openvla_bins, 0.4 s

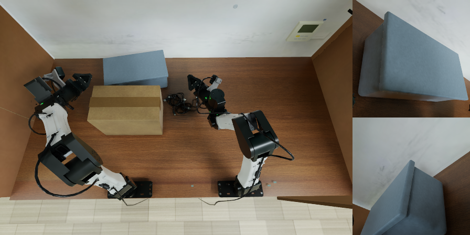R 90 -182 865, -46 -79 40, 51 13 85, 94. L -402 -159 774, 31 -64 71, 72 -33 -61, 94. Camera 902, 0 -37 -93

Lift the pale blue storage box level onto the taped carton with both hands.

102 97 143 114 95 128 255 124 108 159 119 161 125 255
